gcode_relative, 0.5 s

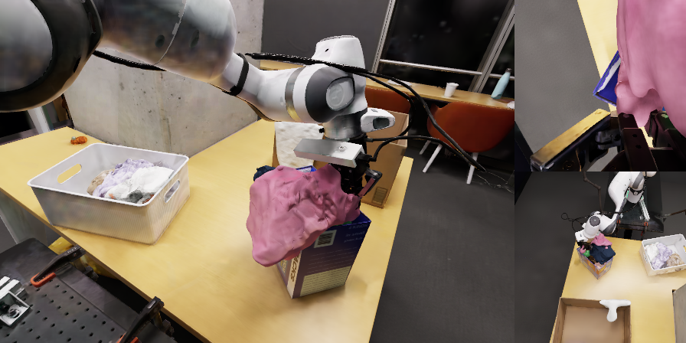R 733 -371 255, 5 -29 -95, 28 92 -27, 16. Camera 186 -432 626, 74 43 -52, 53 -85 5

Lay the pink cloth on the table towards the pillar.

G91 G1 X-21.0 Y16.0 Z89.0 A0.0 B0.0 C0.0 S0.0
